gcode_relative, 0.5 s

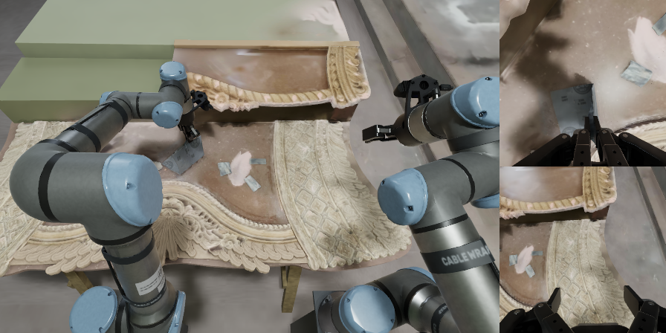R 370 -384 423, 48 1 -88, 0 -100 -1, 88. L 600 182 137, 0 1 -100, -73 -68 0, 9. Camera -83 -32 984, 55 -2 -84, -1 -100 2

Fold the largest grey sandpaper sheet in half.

T2 G91 G1 X14.9 Y14.2 Z-29.6 A4.9 B-5.3 C-0.2 S0.0
